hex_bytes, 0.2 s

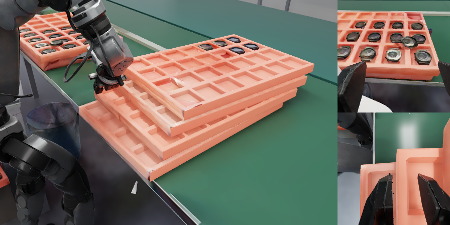R -178 387 725, -38 76 52, 80 0 59, 26. L -566 297 1012, 70 27 67, 69 1 -72, 80. Camera 460, 1 53 84, 100 -1 0

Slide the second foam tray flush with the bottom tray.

8038068047F27FF7F4A98800800800800800800000
